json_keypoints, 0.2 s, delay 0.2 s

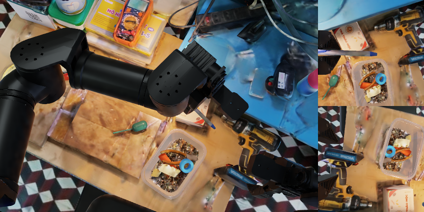R 288 -245 186, 0 24 -97, 100 0 0, 62. L 396 -14 258, 0 0 -100, -91 42 0, 10. Camera 159 -6 1108, 23 9 -97, 34 -94 0
{"right": {"points": [287.7, -274.6, 302.8, 247.0, -245.3, 186.4, 328.7, -245.6, 186.5]}, "left": {"points": [395.4, -14.4, 378.3, 382.3, -7.6, 258.3, 409.2, -20.1, 258.4]}}

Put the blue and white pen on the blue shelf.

{"right": {"points": [287.6, -274.5, 303.0, 246.8, -245.2, 186.6, 329.0, -245.5, 186.7]}, "left": {"points": [488.9, -13.5, 378.5, 478.7, -9.1, 258.5, 499.9, -16.6, 258.5]}}
